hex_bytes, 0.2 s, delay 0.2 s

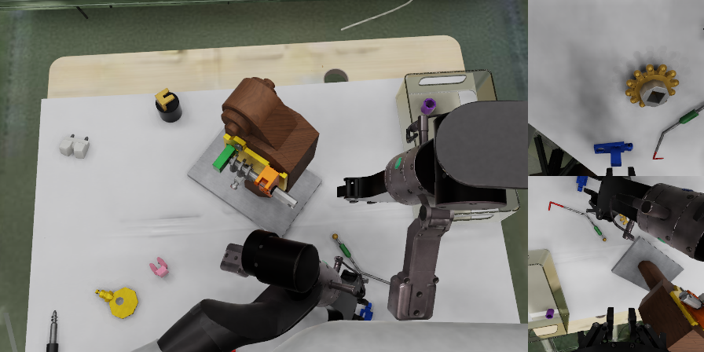R 130 711 215, -19 97 16, -98 -19 -1, 17. L 145 903 91, 47 87 -13, 32 -3 95, 19. Camera 964, 0 95 32, 100 0 0

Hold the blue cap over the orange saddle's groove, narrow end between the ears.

800800800800800800BEA7EE7F589E800800800BE3
